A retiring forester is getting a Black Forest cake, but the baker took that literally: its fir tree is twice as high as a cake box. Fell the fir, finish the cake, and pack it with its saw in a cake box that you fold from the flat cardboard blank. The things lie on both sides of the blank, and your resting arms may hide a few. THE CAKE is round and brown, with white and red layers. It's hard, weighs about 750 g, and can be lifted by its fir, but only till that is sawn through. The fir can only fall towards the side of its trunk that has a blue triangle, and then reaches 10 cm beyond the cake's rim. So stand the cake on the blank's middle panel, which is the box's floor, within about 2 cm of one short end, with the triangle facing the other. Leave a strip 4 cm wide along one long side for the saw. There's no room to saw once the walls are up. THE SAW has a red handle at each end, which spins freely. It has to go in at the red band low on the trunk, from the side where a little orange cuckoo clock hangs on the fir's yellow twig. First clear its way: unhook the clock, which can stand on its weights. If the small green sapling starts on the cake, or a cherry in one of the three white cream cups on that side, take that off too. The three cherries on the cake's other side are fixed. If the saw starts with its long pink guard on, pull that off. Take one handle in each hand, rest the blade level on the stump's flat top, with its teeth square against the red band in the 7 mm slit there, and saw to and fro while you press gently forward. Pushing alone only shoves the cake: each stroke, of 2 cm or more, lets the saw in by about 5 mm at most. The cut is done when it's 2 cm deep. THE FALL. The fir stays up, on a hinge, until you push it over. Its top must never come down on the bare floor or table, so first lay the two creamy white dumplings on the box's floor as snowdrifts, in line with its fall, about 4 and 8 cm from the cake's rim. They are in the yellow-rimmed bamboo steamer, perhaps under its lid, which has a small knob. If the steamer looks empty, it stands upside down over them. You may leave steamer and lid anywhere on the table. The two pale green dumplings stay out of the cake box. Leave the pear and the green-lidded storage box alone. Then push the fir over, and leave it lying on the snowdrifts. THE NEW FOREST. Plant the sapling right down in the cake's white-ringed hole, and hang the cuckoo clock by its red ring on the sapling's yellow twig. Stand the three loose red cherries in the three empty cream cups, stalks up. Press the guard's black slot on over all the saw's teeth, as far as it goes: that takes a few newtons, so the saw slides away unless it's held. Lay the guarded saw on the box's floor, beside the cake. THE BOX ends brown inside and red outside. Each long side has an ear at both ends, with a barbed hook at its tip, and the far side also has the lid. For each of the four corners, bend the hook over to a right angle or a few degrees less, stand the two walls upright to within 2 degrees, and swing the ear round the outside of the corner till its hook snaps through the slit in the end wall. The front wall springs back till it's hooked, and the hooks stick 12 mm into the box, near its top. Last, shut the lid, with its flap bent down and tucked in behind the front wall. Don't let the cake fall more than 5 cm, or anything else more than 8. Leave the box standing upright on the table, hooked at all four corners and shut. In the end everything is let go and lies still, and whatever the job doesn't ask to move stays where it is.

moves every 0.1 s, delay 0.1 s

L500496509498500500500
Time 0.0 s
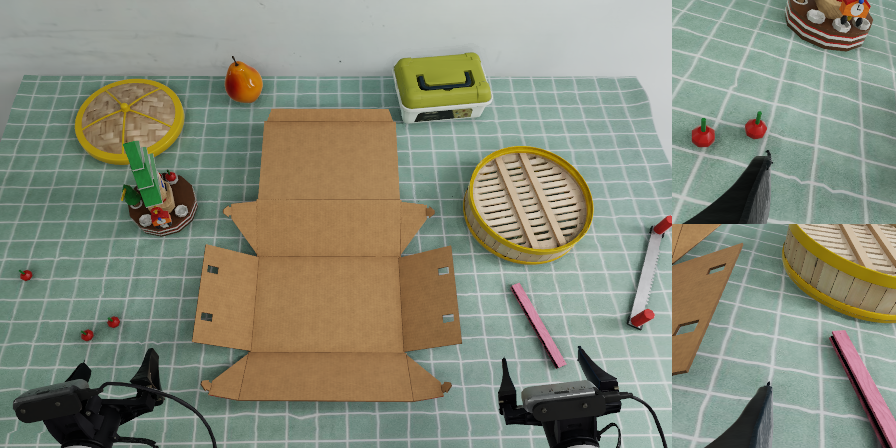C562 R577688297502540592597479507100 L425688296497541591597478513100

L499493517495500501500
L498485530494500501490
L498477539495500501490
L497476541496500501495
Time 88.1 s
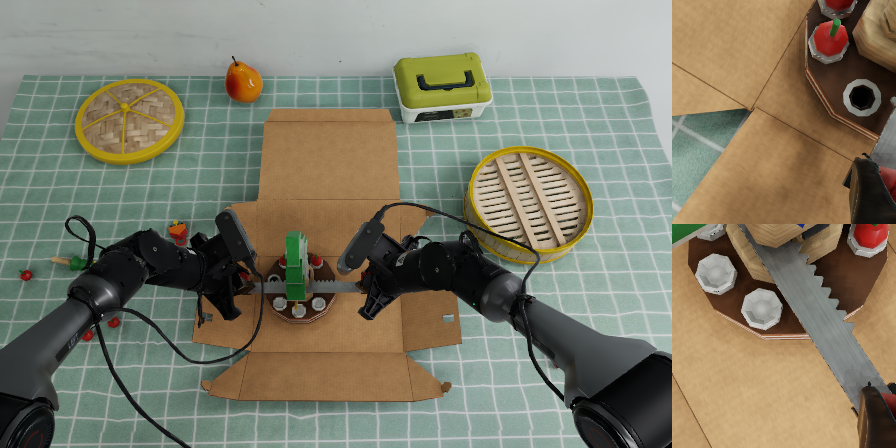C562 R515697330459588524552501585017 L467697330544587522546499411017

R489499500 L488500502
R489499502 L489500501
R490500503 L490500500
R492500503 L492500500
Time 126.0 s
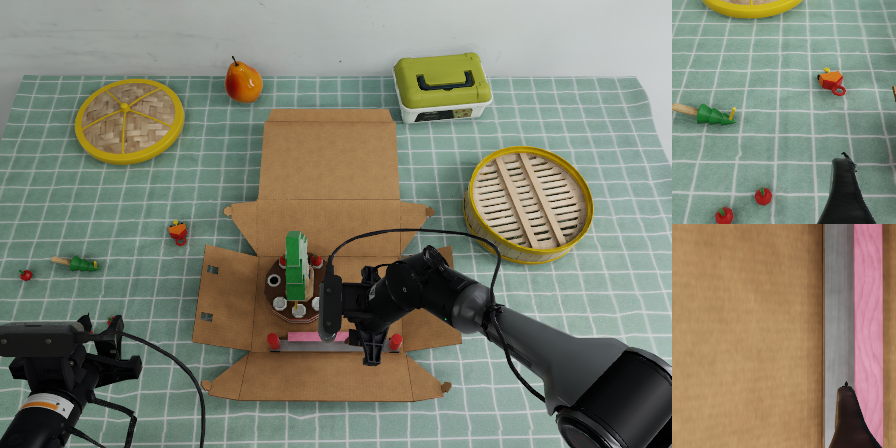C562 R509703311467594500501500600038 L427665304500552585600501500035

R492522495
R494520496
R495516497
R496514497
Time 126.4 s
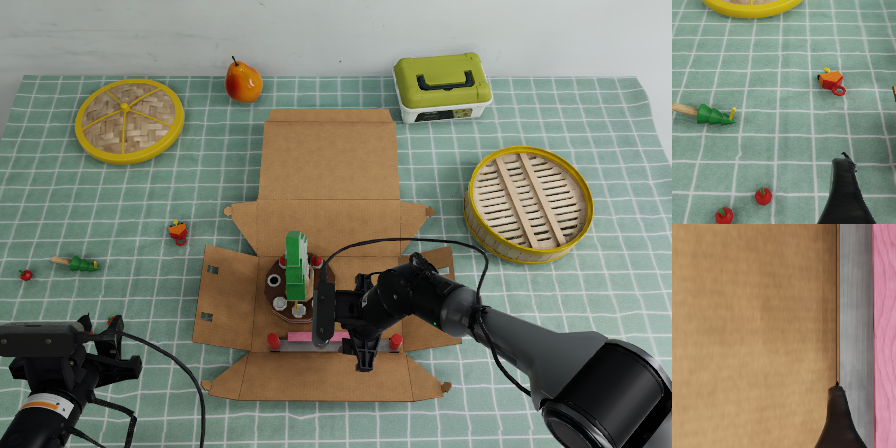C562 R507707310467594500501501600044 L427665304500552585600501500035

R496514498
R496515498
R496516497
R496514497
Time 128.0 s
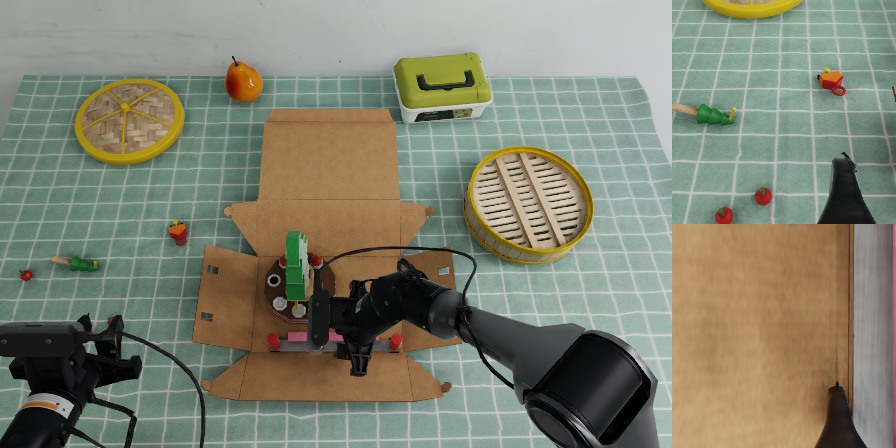C562 R505712310467594500501501600043 L427665304500552585600501500035

R500502499500500500460
R500501500500500500461
R500500500500500500476
R500500501500500500476
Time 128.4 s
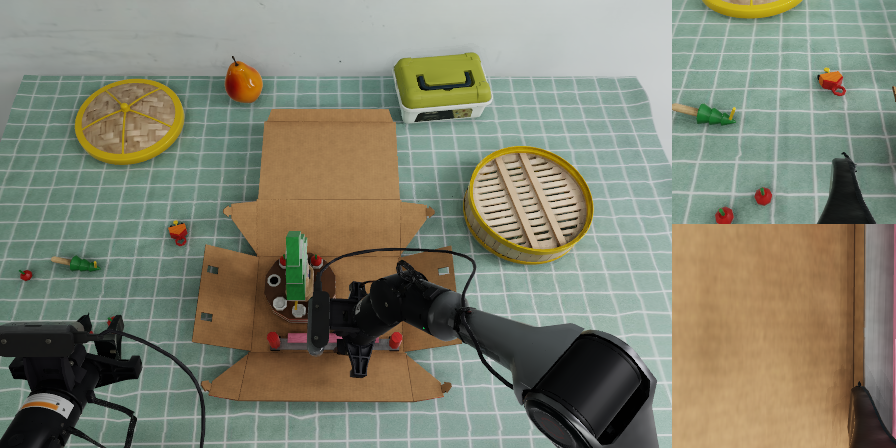C562 R505713309467594500501501600026 L427665304500552585600501500035

R500500501500500500476
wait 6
R500500500500500500514
R500500500500500500509
R500500500500500500506
hold
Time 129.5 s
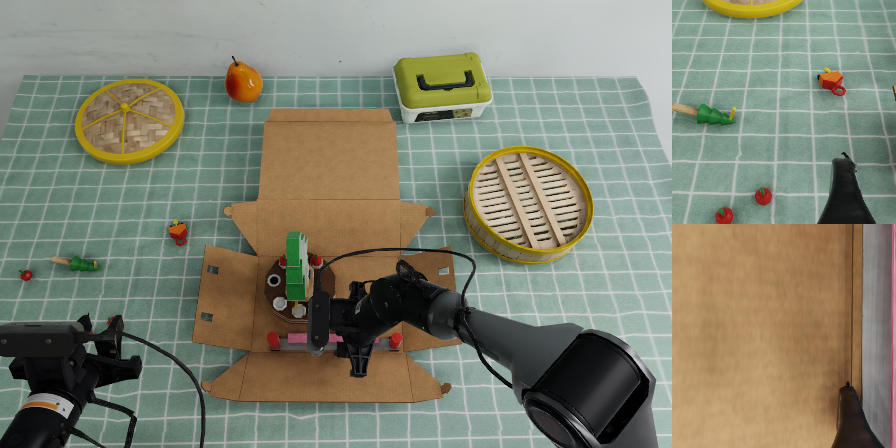C562 R505713310467594500501500600035 L427665304500552585600501500035

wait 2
R503493500
R506487501
R509476501
R513467502
R512467503
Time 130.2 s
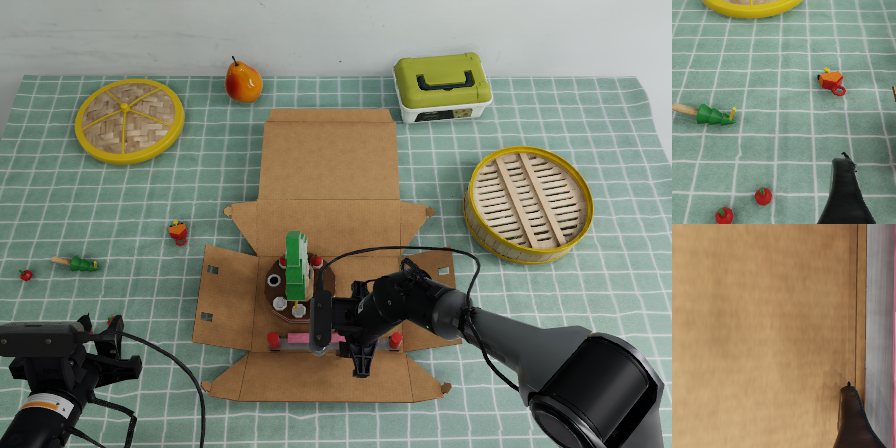C562 R506710309467594498500502600034 L427665304500552585600501500035

R510471503
R506481502
R504488502
R502492503
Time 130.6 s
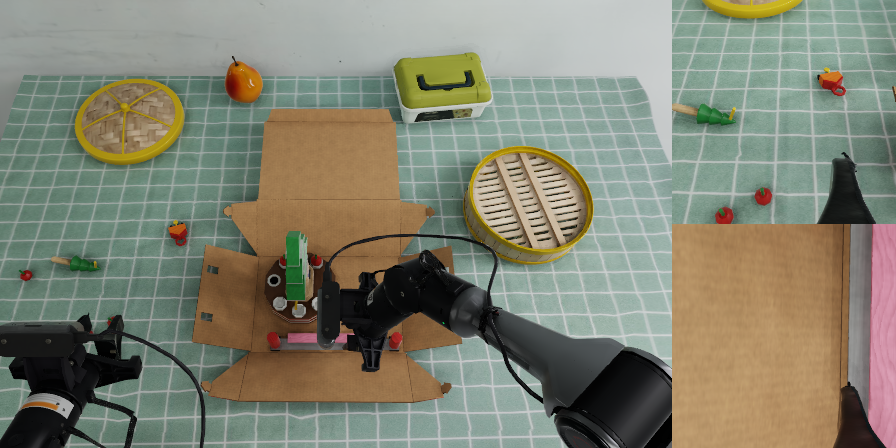C562 R508703309467594498499502600034 L427665304500552585600501500035

R502493503
R502493503
R502493503
R501495502
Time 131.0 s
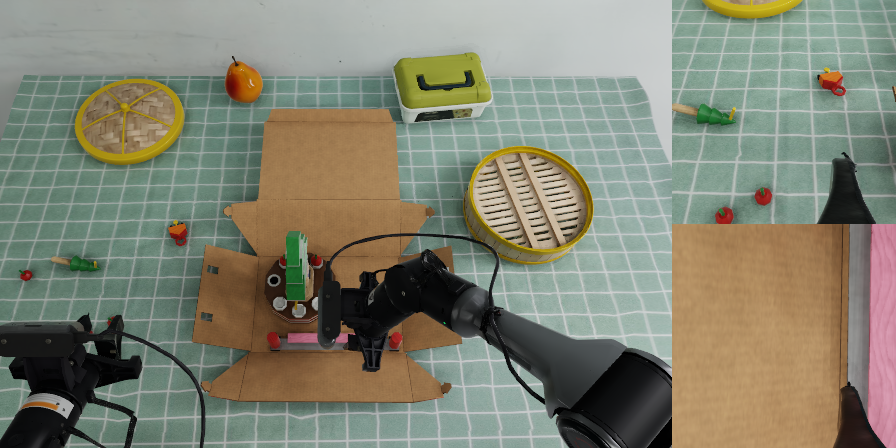C562 R509702309467594499500501600034 L427665304500552585600501500035

R500497502
R500499501
hold
hold
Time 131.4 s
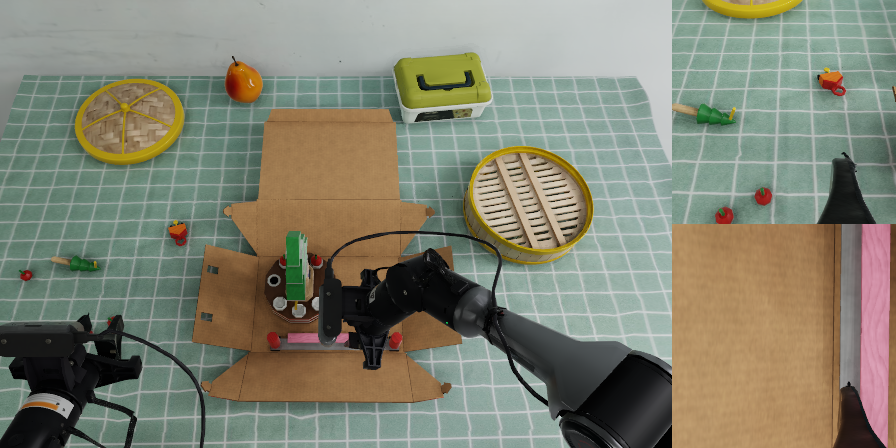C562 R509701310467594500500500600034 L427665304500552585600501500035

hold
R508498505500504499500
R517496511499506499500
R527494517499510498500
R533494521499511497500
R534494522499511497500
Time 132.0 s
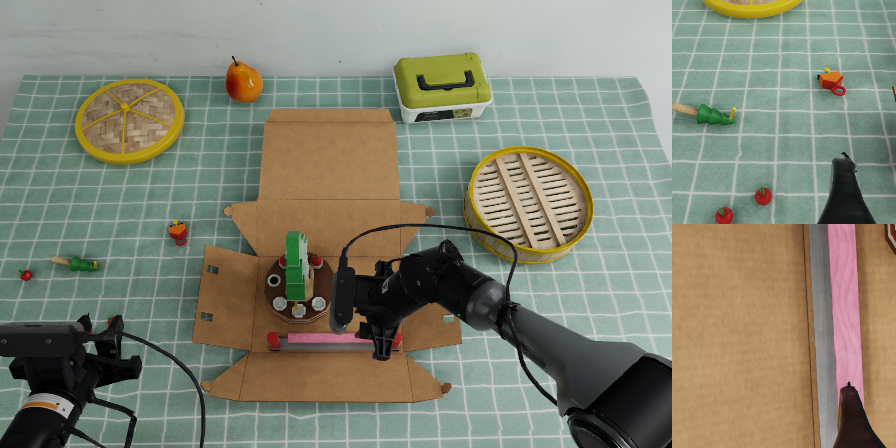C562 R515700314468595502508501600034 L427665304500552585600501500035

R536493522499511497500
R536493522499512498500
R536493522499512498500
R526495516499509498500
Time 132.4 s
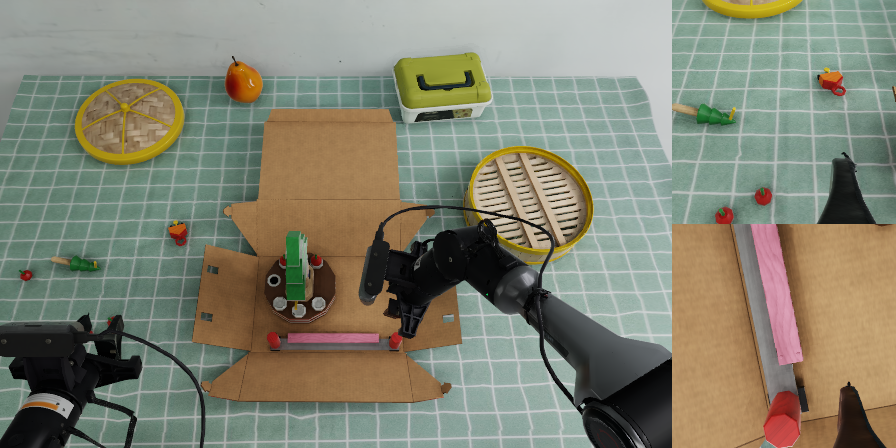C562 R527697322471596505522501597034 L427665304500552585600501500035

R526495516499509498500
R529494518499510498500
R535493521499512498500
R526495515499508498500
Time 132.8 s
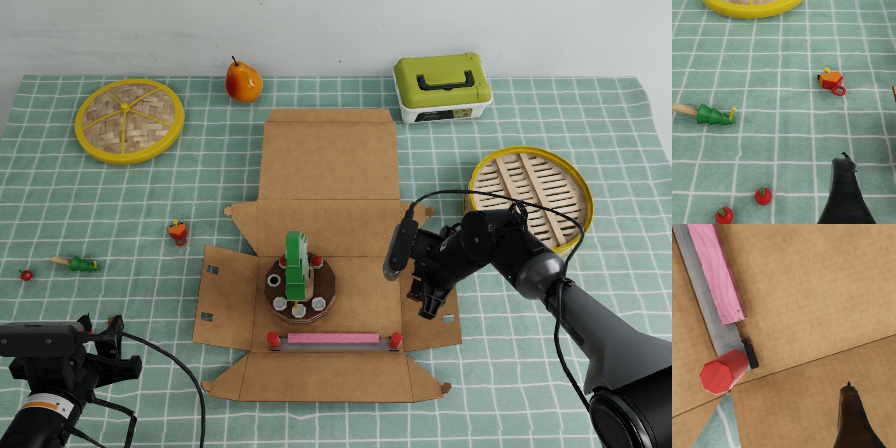C562 R537695328474596508534502594034 L427665304500552585600501500035

R527496515499508498500
R529497517498510498500
R535497521498512498500
R526500516498509498500
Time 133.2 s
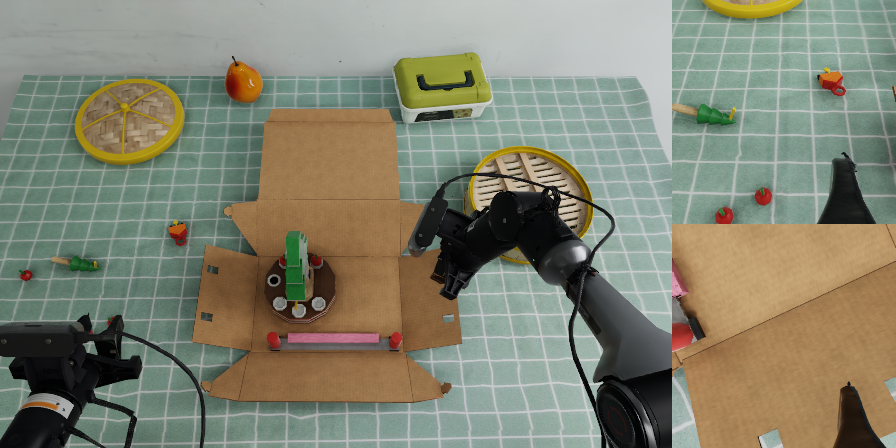C562 R547692334476597511545501590034 L427665304500552585600501500035

R527500515498509498500
R530499517498510498500
R535498520498511498500
R527500515498508498500
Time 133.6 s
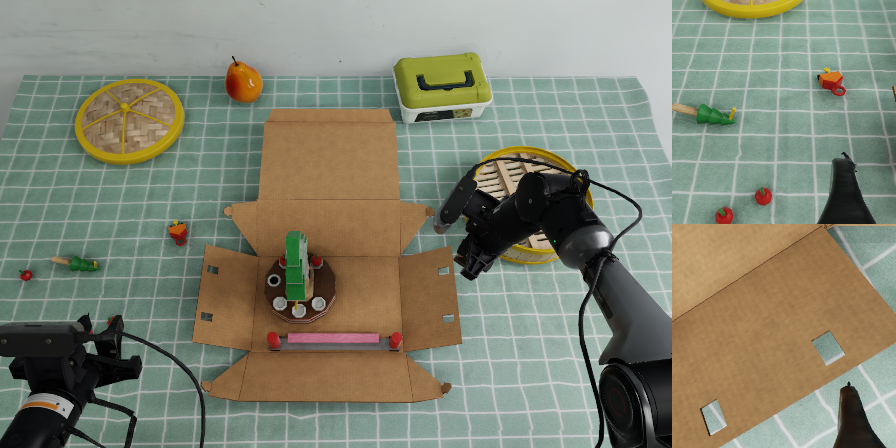C562 R557690340480597514555500584034 L427665304500552585600501500035

R524501513497508499500
R522502512497508499500
R522502512498508499500
R519502511498507499500
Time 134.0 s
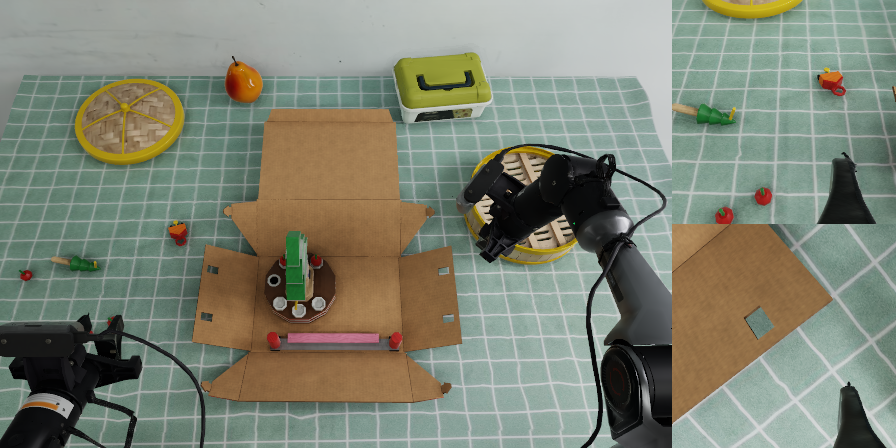C562 R566688345483597515563500578034 L427665304500552585600501500035

R516502509498505499500
R511503506498503499500
R509504505498503500500
R508505504498503500500
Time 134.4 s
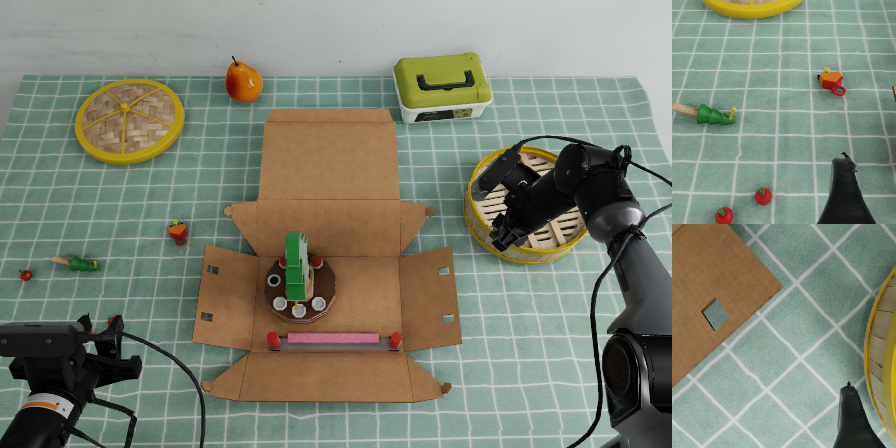C562 R571687348485598516567499574034 L427665304500552585600501500035

R508505504498503500500
R507504504
R507504505499502499500
R507504504
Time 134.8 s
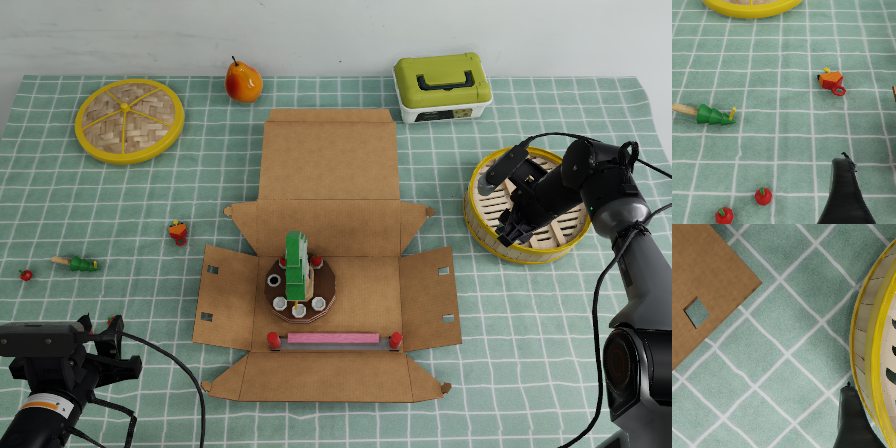C562 R573687349485598516570499572034 L427665304500552585600501500035

R505505503
R502505502
R500506501
R500506500
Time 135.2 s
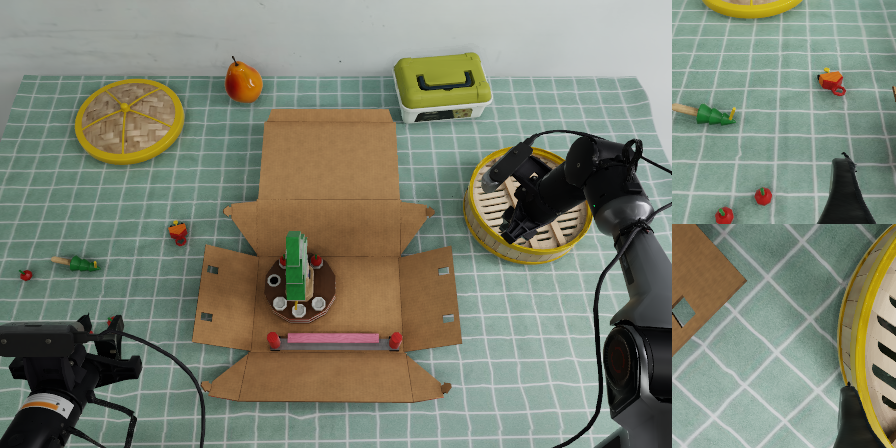C562 R575686350486598516570498571034 L427665304500552585600501500035

R500506500
R500506500
R500504500
R500503500
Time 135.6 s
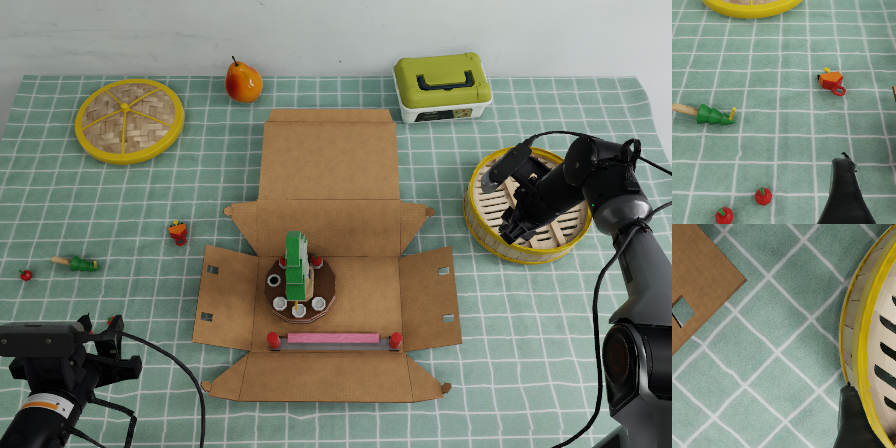C562 R575687350486598515570499571034 L427665304500552585600501500035

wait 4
R498508501
R496517502
R495524503
R494525504
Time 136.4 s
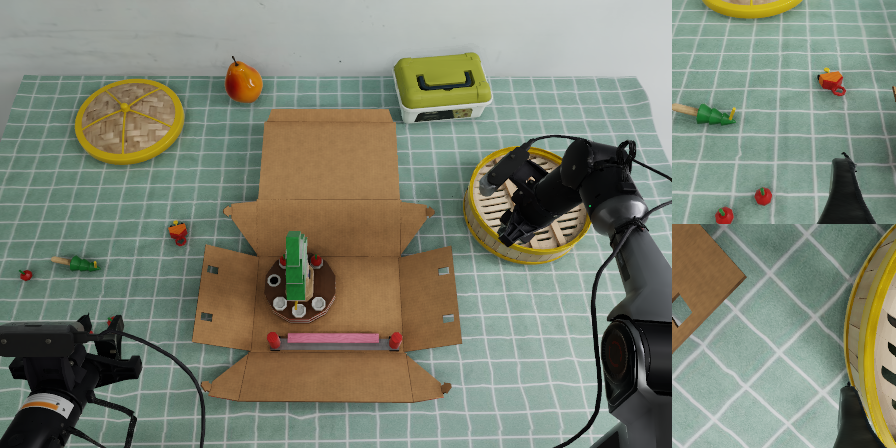C562 R575691350486598514571500571034 L427665304500552585600501500035

R494522505
R494517504
R495513504
R495511503
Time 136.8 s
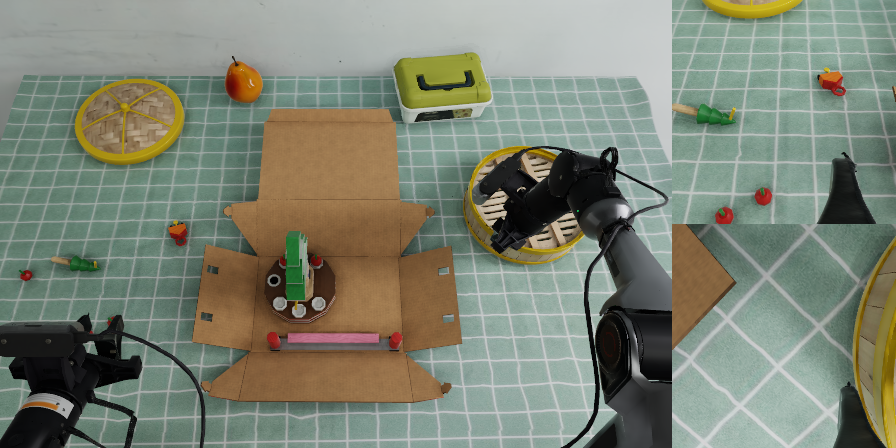C562 R574698351487598513571500570034 L427665304500552585600501500035

R495510503
R495510502
R495510502
R495510502
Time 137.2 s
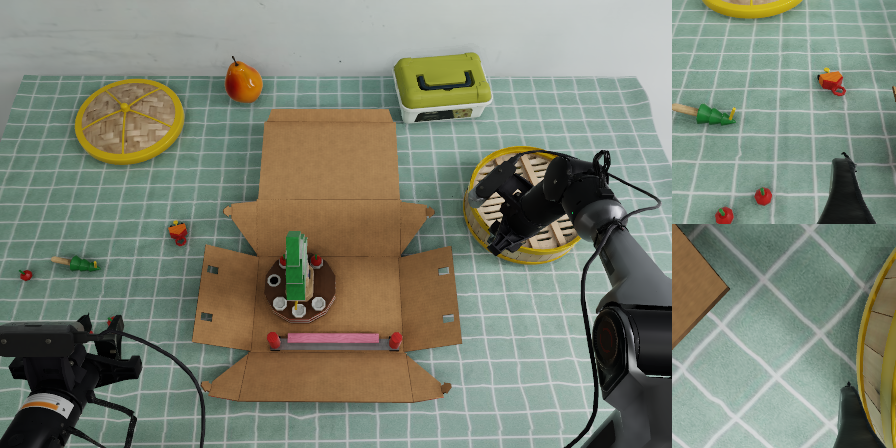C562 R574701351487598514571500570034 L427665304500552585600501500035

R495507502
R496504502
R496502501
R496501501
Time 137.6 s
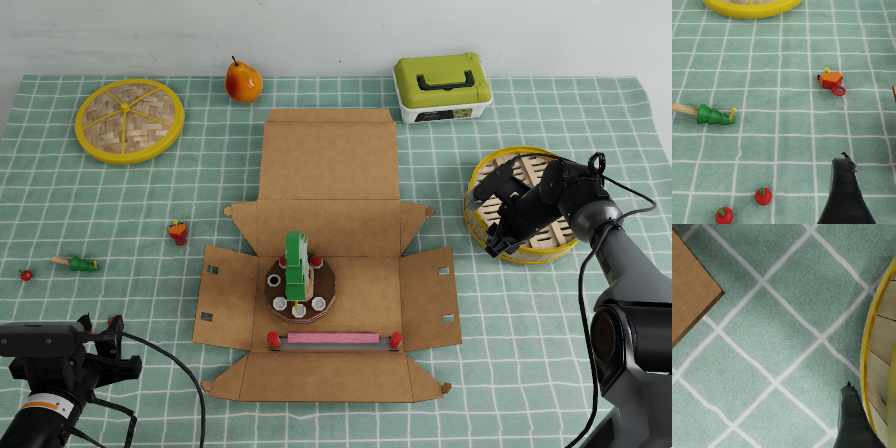C562 R574703351487598514571500570034 L427665304500552585600501500035

R496501501
R496501501
R496501501
R497501500
hold
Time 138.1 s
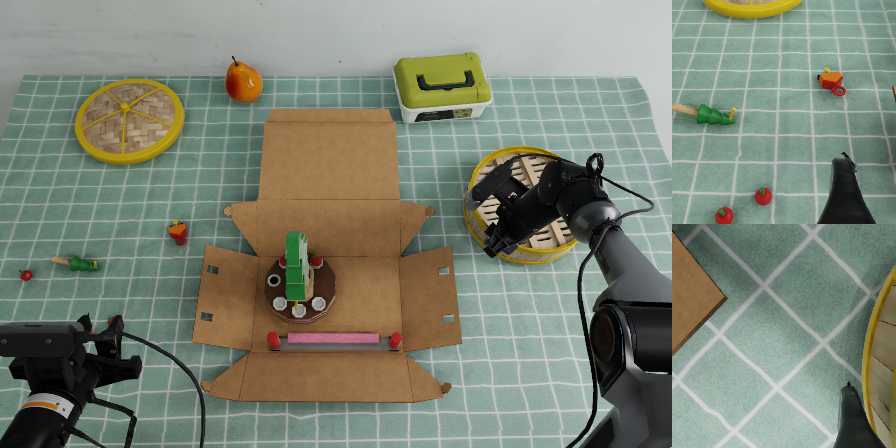C562 R573703352487598514571499570034 L427665304500552585600501500035

hold
hold
hold
R500499500500500501466
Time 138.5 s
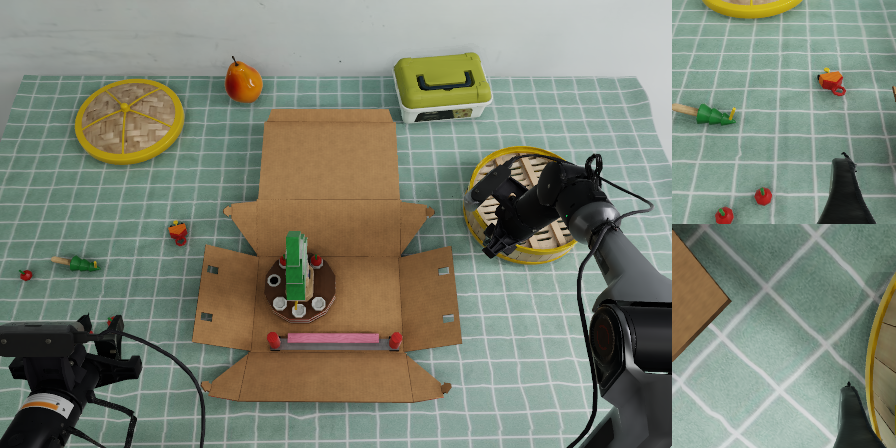C562 R573703352487598514571499571034 L427665304500552585600501500035

R500499501500500501466
R500499500500500500482
R500500500499501500493
R501500500499501500493
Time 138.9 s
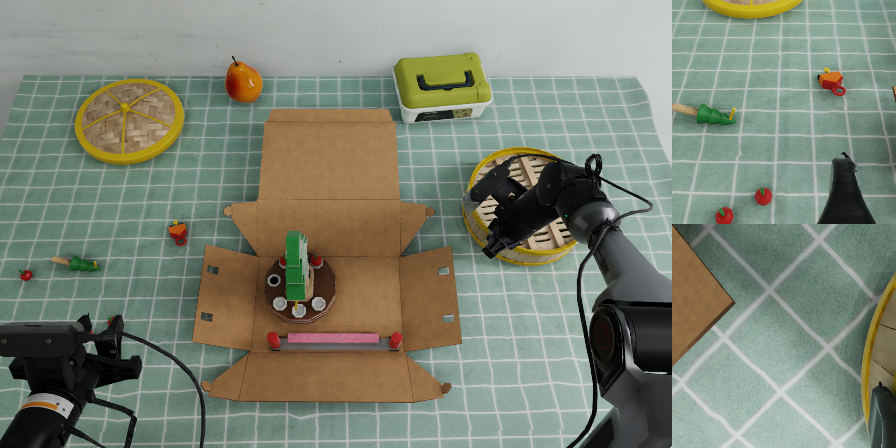C562 R572703352486598514570499571008 L427665304500552585600501500035

R501499500499501500493
R501490500
R500481500
R501471500
R502464501
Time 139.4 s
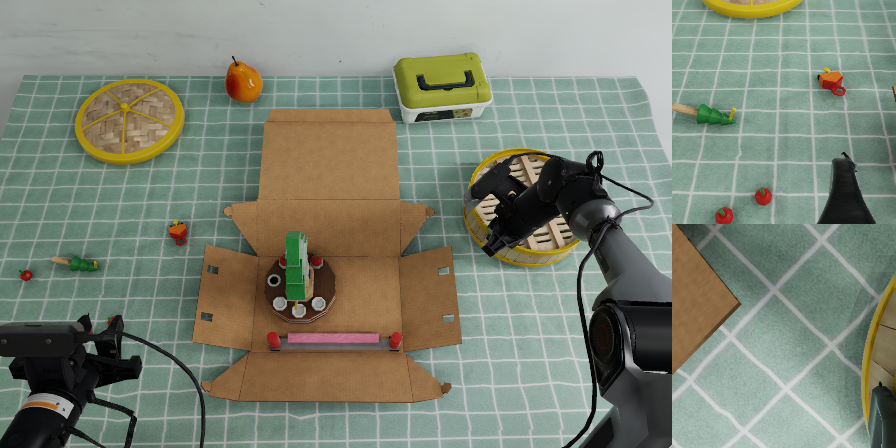C562 R572701351485598512571502570008 L427665304500552585600501500035

R502461503504499499493
R502461504505499499493
R503470504505499498493
R503480503504499498493
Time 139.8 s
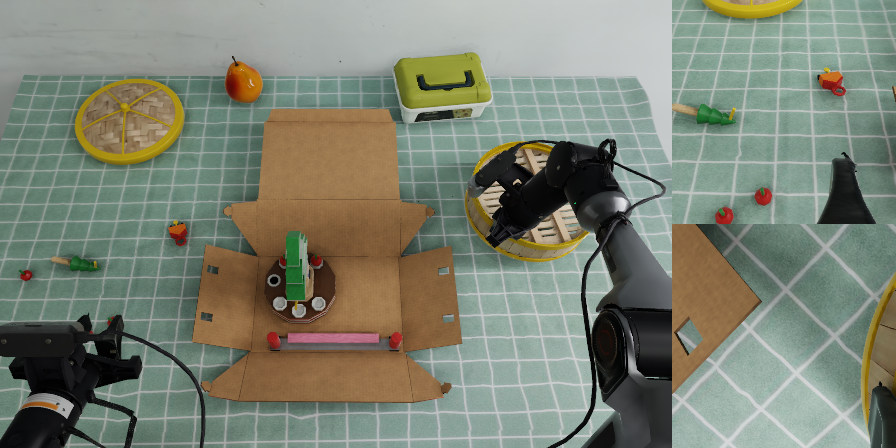C562 R571693351484598510571504570008 L427665304500552585600501500035

R504486503504499498493
R504488504504499498493
R503488505505499498493
R503488505505499498493
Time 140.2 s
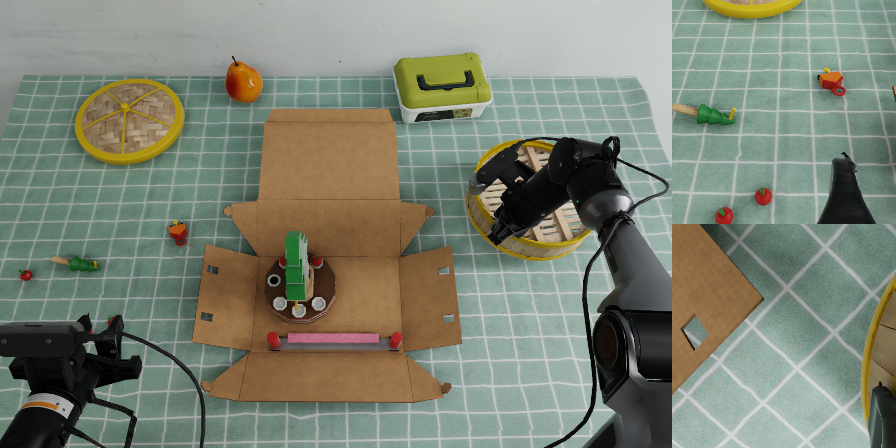C562 R571692351484598510572504570008 L427665304500552585600501500035

R503489504504499499493
R502492504503499499493
R501496502
hold
